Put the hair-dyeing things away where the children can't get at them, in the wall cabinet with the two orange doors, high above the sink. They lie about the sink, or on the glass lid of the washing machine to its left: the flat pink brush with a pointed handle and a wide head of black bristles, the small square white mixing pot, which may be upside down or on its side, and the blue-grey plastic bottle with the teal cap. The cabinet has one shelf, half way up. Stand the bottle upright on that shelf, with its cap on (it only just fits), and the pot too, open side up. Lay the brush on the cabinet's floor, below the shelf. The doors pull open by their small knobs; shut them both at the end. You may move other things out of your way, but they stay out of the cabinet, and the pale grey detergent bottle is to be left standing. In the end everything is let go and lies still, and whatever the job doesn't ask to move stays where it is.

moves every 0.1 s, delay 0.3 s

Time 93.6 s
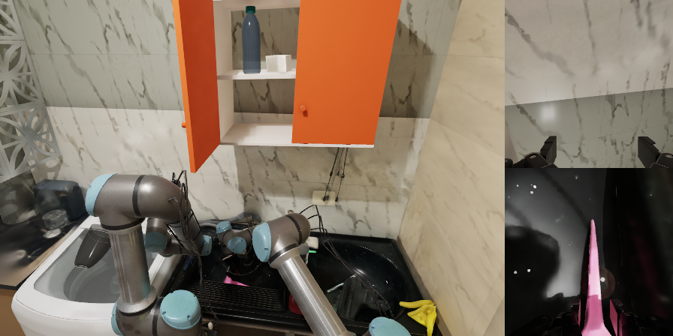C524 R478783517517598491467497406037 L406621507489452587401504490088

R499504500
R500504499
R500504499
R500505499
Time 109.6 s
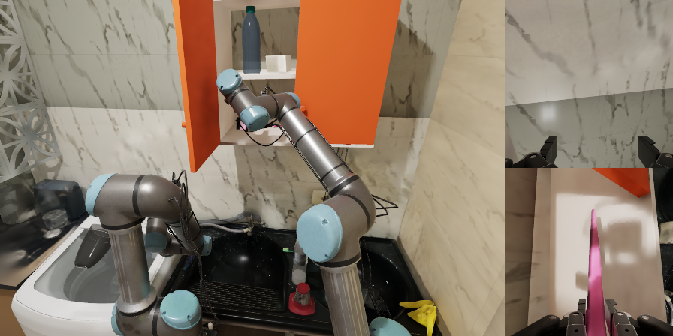C524 R506574514529563572489577437025 L406621507489452587401504490088

R502511507495500500490
R502511507496500500490
R501510506496500500490
R501510506496500500490
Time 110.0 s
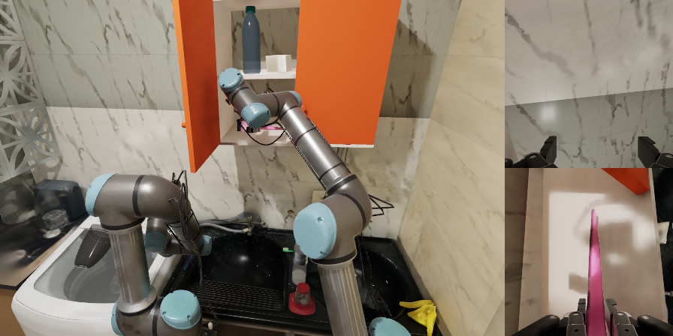C524 R507576515529567569488574434025 L406621507489452587401504490088

R501509505496500500490
R501508505497500500490
R500508505
R500507504497500500490
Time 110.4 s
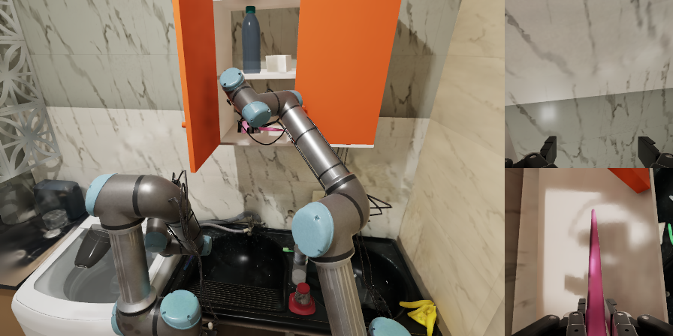C524 R507578516528569567488572431025 L406621507489452587401504490088

R500507504
R500507504
R500507504
R500507504498500500490
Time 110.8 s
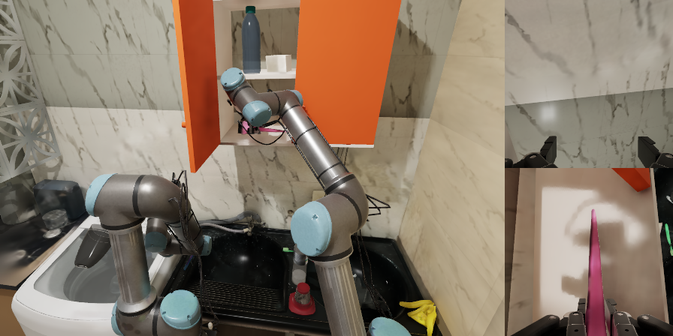C524 R507579517528570565487570430025 L406621507489452587401504490088

R500507504
R500507504497500500490
R500507504
R500507504
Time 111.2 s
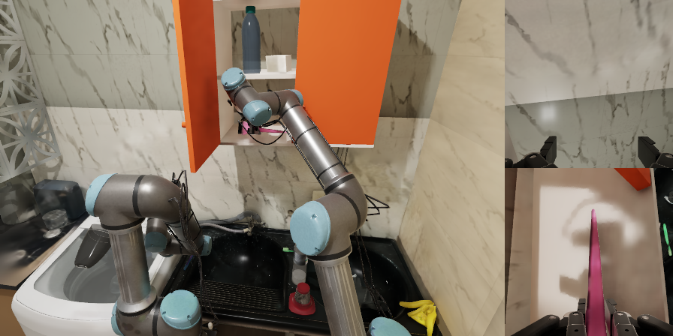C524 R508580517528571564487569429025 L406621507489452587401504490088

R500507504498500500490
R500506504
R500505503
R500504503
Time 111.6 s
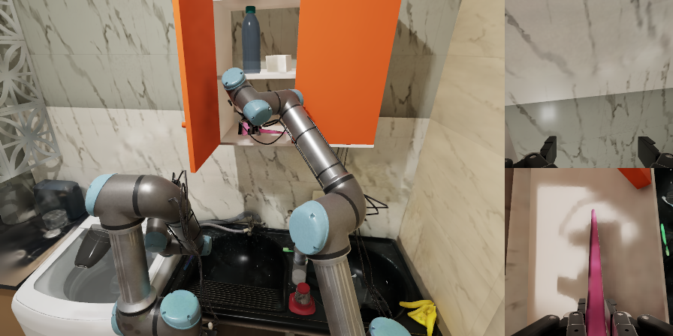C524 R508581518527572563487568428025 L406621507489452587401504490088

R500503503
R500503503
R500503502
R500502502
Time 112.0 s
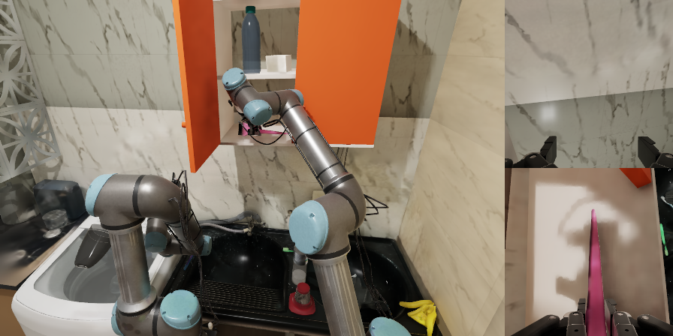C524 R508581518527573563487567427025 L406621507489452587401504490088

hold
hold
hold
hold
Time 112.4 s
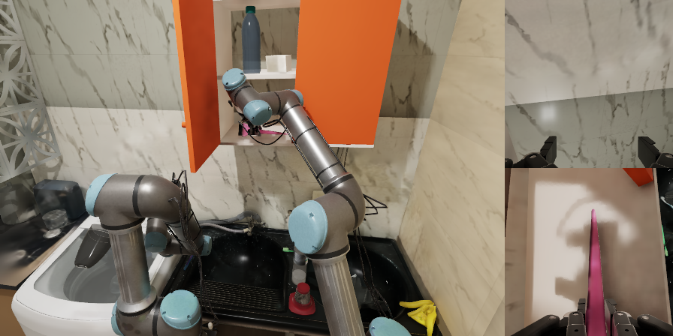C524 R508582518527573562487567427025 L406621507489452587401504490088

hold
R500501499
R500503499
R500503499500500500514
R500501499500500500512
R501499498500500500512
R500499499500500500512
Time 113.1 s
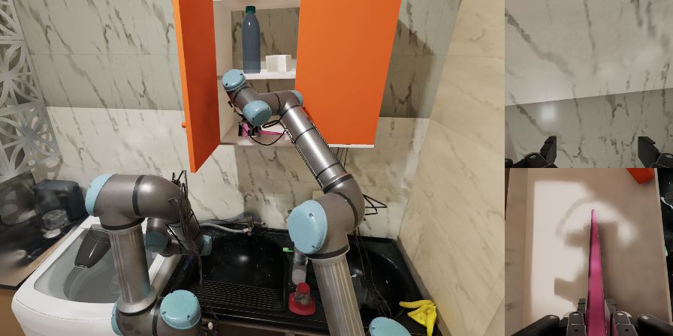C524 R508583519527573562487567427025 L406621507489452587401504490088

R500499499500500500512
R500499499
hold
hold
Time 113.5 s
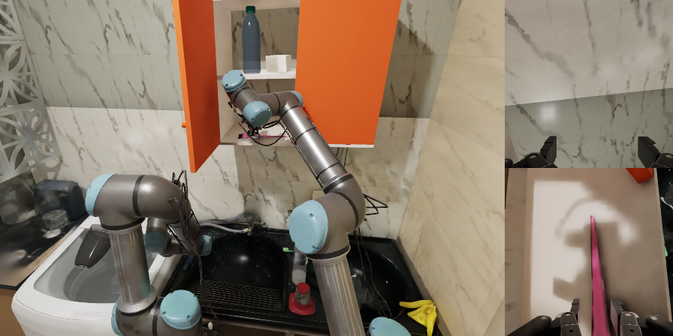C524 R508583519528573562487567427037 L406621507489452587401504490088

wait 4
R499497497501500500500
R498494495503500499500
R496485487506500500500
R496476479509501500500
R500463469510501504507
R504453461511501508507
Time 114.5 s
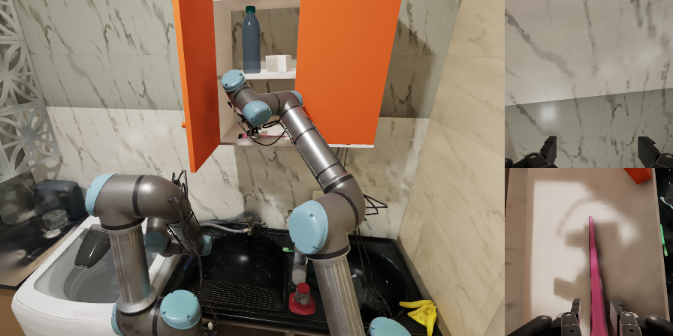C524 R507583518528573563487567427037 L406621507489452587401504490088

R512446454509502516514
R518442450508503522514
R522446449506504527518
R524450449505505530515
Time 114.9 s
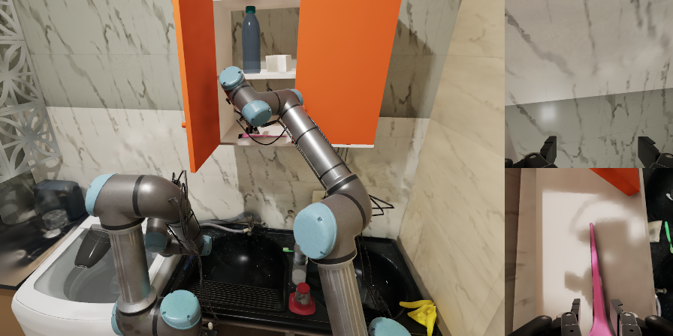C524 R506575512526569568485572433038 L406621507489452587401504490088

R526456452504506532519
R525460455503506533516
R526463457503507533519
R527465459502507533516
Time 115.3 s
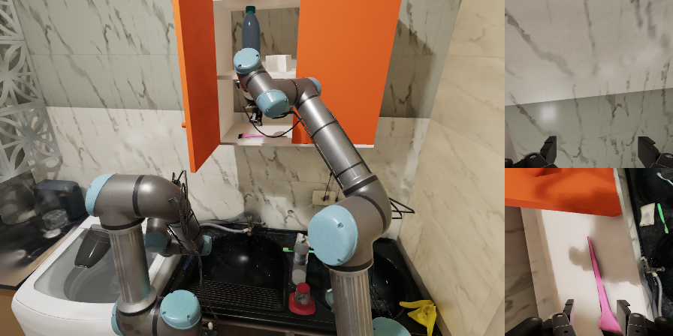C524 R510562500514568572468572438053 L406621507489452587401504490088

R531465462502508533519
R534465465501508533516
R540463469501508533517
R545461471501508533513
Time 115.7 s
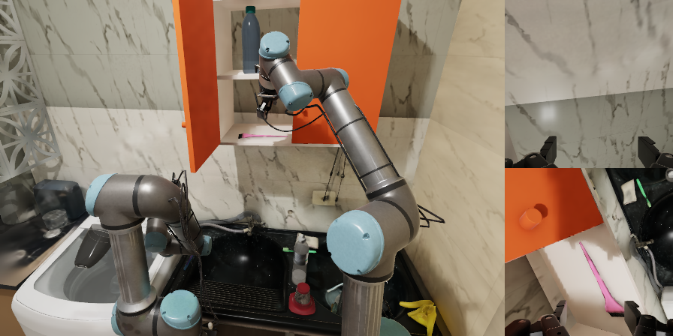C524 R516553489500568573447562443068 L406621507489452587401504490088

R550458473501509533510
R554457473500509533506
R556455473500510532500
R557455472500510532500
